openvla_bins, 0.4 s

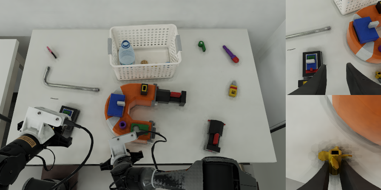R -80 218 819, -13 -2 99, 96 -24 12, 13. L -236 79 644, 22 -30 93, 94 30 -12, 25. Camera 856, 1 -39 -92

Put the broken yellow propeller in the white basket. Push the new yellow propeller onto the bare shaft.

131 119 109 128 127 125 0 128 128 128 128 128 128 74
